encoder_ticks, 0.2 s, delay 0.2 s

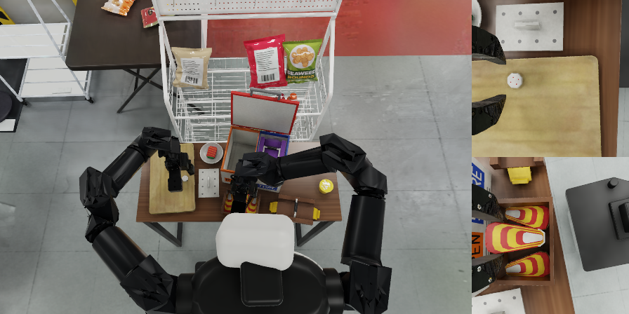R joints -101 -16 122 -105 -2 11 59, 357 15 100, 0 0 -100, 21 98 0, 46. L joints -80 45 -94 -73 -36 -52 -56, 461 256 72, 0 0 -100, -1 100 0, 47. Camera 9 43 1347, 38 0 -93, -3 -100 -1
894,1871,3440,851,2030,2172,2718,46,1142,2563,975,1217,1641,1453,1409,47

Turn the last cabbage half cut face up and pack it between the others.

915,1861,3419,849,2052,2175,2738,42,1149,2560,972,1222,1631,1457,1418,47
